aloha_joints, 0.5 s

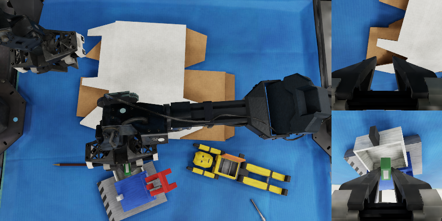R joints 4 56 -53 22 89 86, -120 100 83, -38 -5 -92, 13 -99 0, 14. L joints 30 -24 48 -6 51 -67, 110 236 140, 5 -26 -97, 17 -95 26, 23. Camera -129 24 789, 20 -2 -98, 1 -100 2
[0.522, -0.414, 0.845, -0.108, 0.890, -1.176, 0.34, 0.077, 0.971, -0.926, 0.383, 1.548, 1.502, 0.21]

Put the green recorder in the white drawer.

[0.522, -0.414, 0.845, -0.108, 0.890, -1.176, 0.36, 0.069, 0.998, -0.894, 0.388, 1.517, 1.480, 0.00]
